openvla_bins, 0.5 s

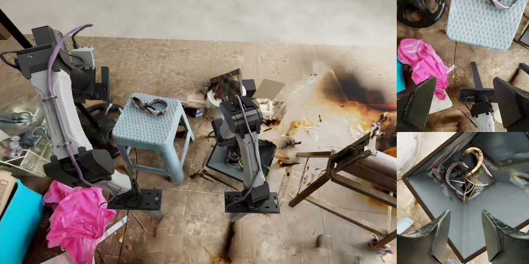R 197 59 1097, 60 -1 80, 51 78 -38, 47. L -336 -109 677, 1 1 100, 100 0 -1, 87. Camera 844, -1 -48 -88

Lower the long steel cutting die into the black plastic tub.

73 79 67 127 96 66 142 128 128 128 128 128 128 255
